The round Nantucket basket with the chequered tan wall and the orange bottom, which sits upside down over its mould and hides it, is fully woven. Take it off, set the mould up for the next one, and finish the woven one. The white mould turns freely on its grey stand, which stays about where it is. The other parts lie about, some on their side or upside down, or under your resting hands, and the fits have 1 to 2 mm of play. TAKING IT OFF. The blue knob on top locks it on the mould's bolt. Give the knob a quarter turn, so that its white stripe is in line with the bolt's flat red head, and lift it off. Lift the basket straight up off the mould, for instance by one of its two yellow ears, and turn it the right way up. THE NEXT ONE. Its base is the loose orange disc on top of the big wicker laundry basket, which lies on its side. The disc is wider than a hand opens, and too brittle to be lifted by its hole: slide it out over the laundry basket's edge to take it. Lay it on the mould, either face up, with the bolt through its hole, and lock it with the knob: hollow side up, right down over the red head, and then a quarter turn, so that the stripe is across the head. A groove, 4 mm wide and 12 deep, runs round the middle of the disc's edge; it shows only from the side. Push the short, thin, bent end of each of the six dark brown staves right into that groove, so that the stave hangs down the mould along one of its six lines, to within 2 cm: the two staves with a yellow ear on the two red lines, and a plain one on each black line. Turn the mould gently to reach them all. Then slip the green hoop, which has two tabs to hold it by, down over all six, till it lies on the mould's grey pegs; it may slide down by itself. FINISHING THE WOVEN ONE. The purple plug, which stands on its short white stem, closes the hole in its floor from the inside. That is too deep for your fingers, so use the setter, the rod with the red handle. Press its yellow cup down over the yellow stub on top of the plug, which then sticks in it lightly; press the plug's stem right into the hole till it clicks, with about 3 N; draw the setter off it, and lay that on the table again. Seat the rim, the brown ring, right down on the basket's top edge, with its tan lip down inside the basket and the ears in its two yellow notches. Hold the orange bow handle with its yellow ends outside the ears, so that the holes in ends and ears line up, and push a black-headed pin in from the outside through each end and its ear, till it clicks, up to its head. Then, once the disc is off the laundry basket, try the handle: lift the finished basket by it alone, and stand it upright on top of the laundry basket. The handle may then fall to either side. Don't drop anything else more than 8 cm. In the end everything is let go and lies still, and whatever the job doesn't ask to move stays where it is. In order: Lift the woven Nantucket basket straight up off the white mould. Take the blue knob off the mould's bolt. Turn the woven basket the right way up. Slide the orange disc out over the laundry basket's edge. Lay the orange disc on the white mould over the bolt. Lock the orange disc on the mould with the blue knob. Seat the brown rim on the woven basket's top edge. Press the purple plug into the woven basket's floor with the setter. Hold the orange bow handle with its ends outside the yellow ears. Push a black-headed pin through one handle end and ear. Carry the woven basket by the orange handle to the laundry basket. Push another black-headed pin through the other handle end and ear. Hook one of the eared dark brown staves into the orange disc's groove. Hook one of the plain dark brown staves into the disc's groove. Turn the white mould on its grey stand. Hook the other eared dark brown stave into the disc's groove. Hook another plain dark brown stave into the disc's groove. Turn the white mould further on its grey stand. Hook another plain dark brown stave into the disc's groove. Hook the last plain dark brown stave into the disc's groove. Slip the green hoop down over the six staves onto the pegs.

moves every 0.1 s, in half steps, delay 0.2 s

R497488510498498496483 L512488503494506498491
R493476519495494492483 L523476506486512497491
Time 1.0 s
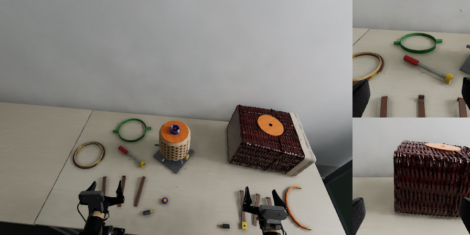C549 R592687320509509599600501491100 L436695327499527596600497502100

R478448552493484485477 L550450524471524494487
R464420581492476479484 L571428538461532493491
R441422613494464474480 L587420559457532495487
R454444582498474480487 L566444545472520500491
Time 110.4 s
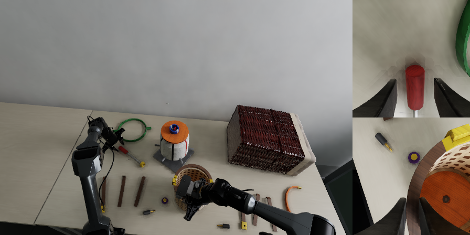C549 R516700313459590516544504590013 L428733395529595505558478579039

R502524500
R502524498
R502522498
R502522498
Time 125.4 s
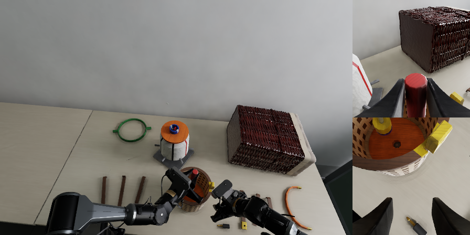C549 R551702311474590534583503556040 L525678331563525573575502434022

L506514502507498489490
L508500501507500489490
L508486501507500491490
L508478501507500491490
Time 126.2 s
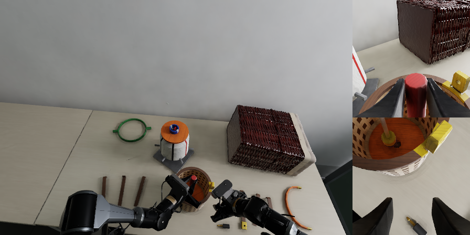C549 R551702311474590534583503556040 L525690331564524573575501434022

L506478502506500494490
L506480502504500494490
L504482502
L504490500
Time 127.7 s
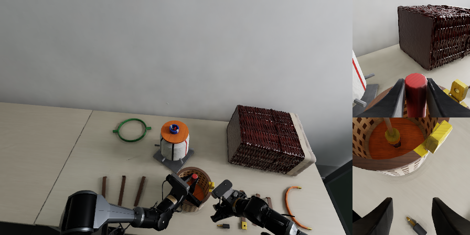C549 R551702311474590534583503556040 L526687331565520574575500434022

L502520502
L502522502
L500518502
L498516502
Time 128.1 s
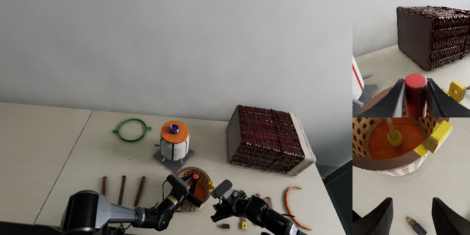C549 R551702311474590534583503556040 L527687331565519573575499434022

L498514500
L496514500
L496514502
L498512500
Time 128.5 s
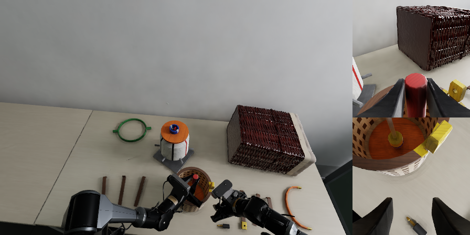C549 R551702311474590534583503556040 L527688331565519573575499434022

L498508500
L498504500
hold
hold
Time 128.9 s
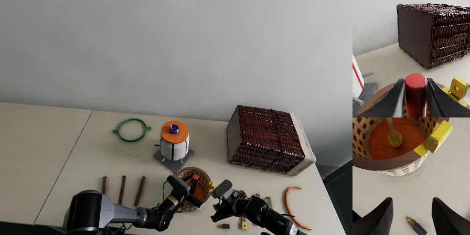C549 R551702311474590534583503556040 L527689331565520574575500434022

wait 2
L500502500
L498504500
L498510500
L498514500
L500510500
L502512500
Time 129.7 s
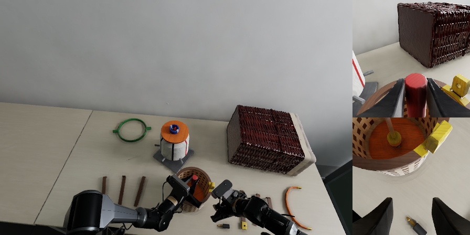C549 R551702311474590534583503556040 L526690331564520574575501434022

L502512500
L502512500
L500514500
L500518500
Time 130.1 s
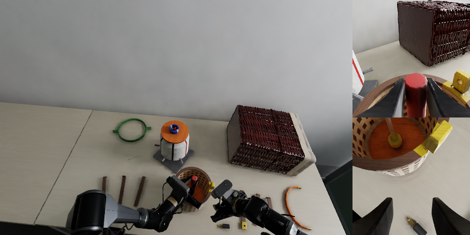C549 R551702311474590534583503556040 L526692331564520574575501434022

L500516500
L500516500
L500514500
L500512500
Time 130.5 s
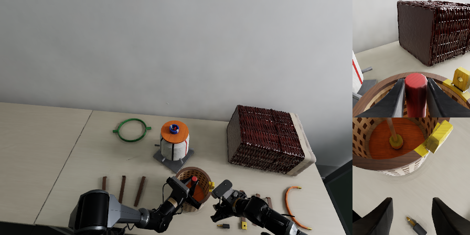C549 R551702311474590534583503556040 L526693331564519574575500434022

L500512500
L500512500
L500512500
L500512500
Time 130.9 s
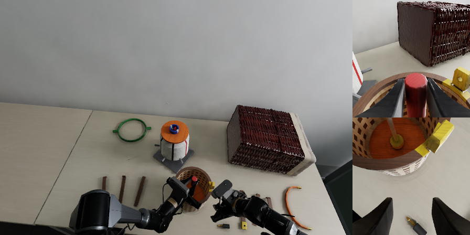C549 R551702311474590534583503556040 L526693331565519574575500434022

L500512500
L498510500
L500500500500500500490
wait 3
L500498500
L500496500
L500488500
L500480500498500502490
L500454502
L500428502
L498390502498498498490
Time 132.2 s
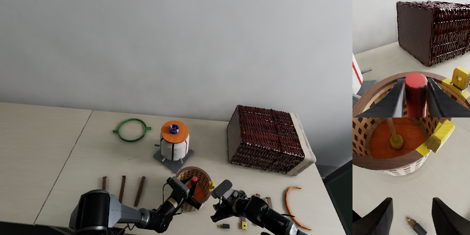C549 R551702311474590534583503556040 L527693331565520574575501434022

L498362504
L498346504
L494342502
L489352511
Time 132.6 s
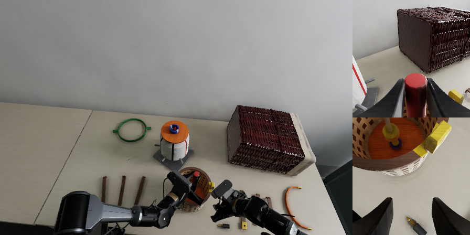C549 R551702311474590534583503556040 L527679331564522574575501434022

L481364520500500494490
L460400551499496488490
L440426577499494484490
L417462597494492480490
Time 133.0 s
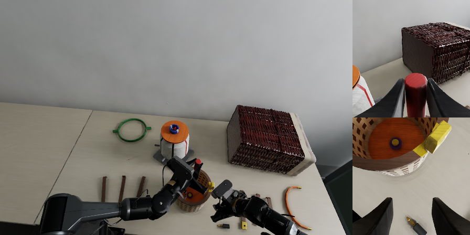C549 R551702311474590534583503556040 L526658334563521575577500436022

L408484604490492481490
L399512598482492481490
L397528590477492484490
L396544579467492485490
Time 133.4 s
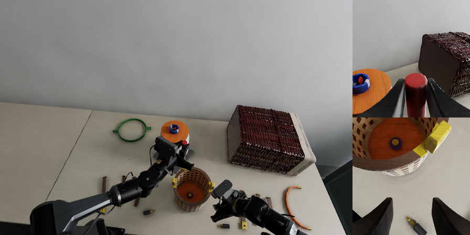C549 R551702311474590534583503556040 L512655353558521579582491443022

L397554572461490485490
L399566564451488484490
L399578562443484485490
L396584556437480485490
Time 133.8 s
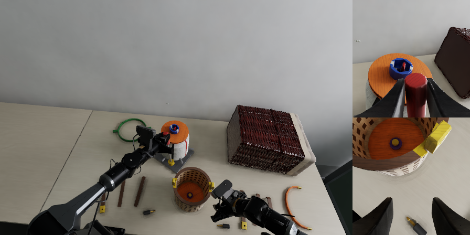C549 R551702311474590534583503556040 L493665368553533578585473454022

L396580554434478483490
L394578549432474483490
L391580547430470481490
L391584543430466483490
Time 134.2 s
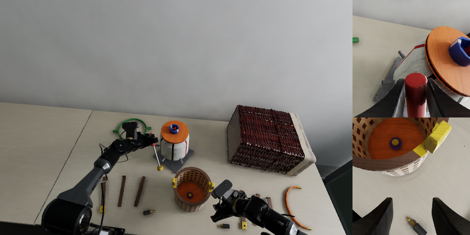C549 R551702311474590534583503556040 L475683378547558567586454480022

L391584541430464483490
L391588539433462487490
L393588539433460489490
L399594536435458493490
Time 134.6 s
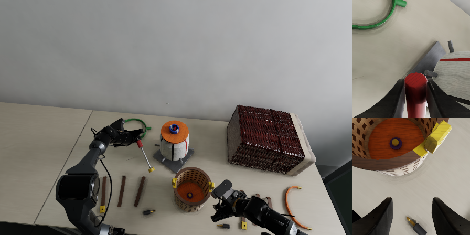C549 R551702311474590534583503556040 L456700386541579547582446520022

L402598534437458495490
L414600529442460499490
L422600526446462502490
L443574519460470505490
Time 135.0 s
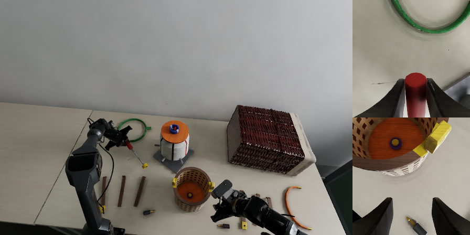C549 R551702311474590534583503556040 L439719392535591522570459558022

L461548513472478504490
L479512508488488503490
L491490507
L494484506
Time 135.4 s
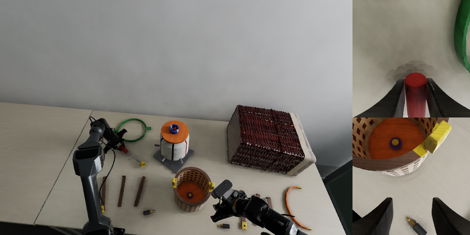C549 R551702311474590534583503556041 L430735395530595504559478577022

L497488508
L497496508
L497500508
L497498510
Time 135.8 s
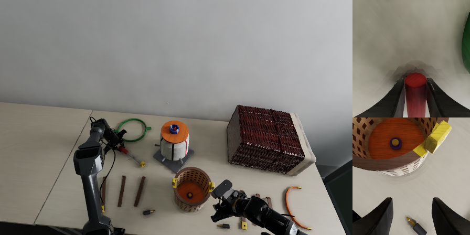C549 R551702311474590534583503556041 L430737394530595503558480579022

L497496510
L497496508
L497496508
L497496510
L497496510
L497496510
L497496508
L497496508
L498496506
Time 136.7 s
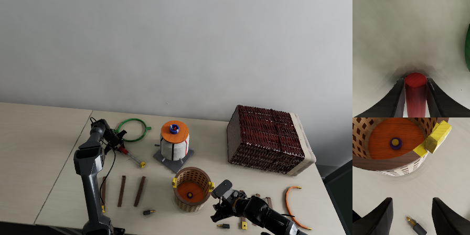C549 R551702311474590534583503556041 L430738394530595503558480579022

hold
hold
hold
hold
